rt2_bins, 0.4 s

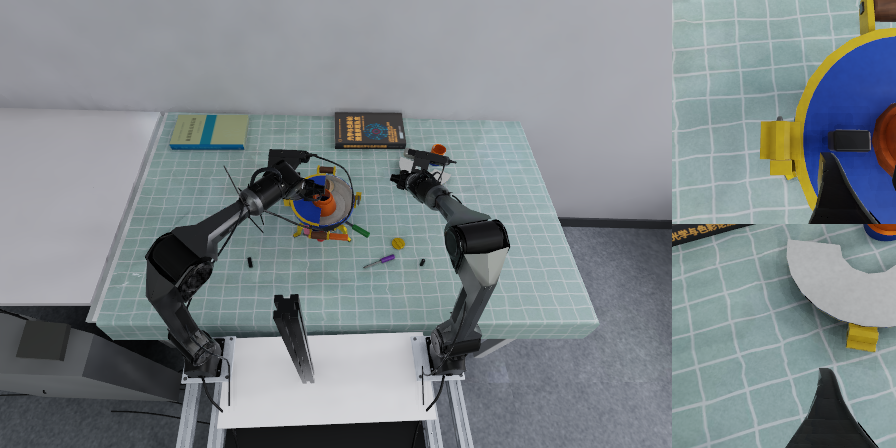R 478 -259 116, 63 -13 -77, -25 -97 -5, 44. L 377 71 199, 49 -7 -87, -10 -99 2, 34. Camera -194 -8 968, 52 -2 -85, -1 -100 2

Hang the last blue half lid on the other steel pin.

0 131 123 113 129 143 111 141 128 127 128 128 128 128 167
